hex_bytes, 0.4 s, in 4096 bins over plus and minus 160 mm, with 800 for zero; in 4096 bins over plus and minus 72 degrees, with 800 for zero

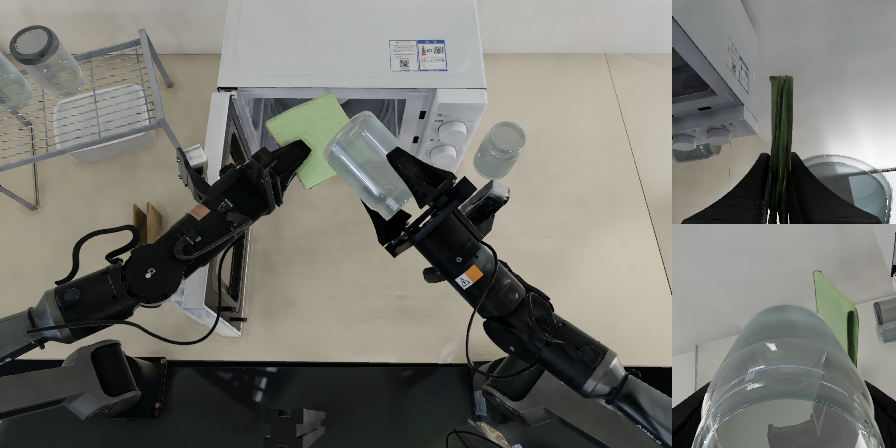R 47 484 254, -68 -20 71, -36 93 -8, 74. L -57 501 299, 66 13 74, 26 -96 -6, 7. Camera 866, -2 93 38, 100 2 0

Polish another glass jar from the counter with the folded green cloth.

82E8E97F98017FE801AAD7FA7F68048058037FBFFF
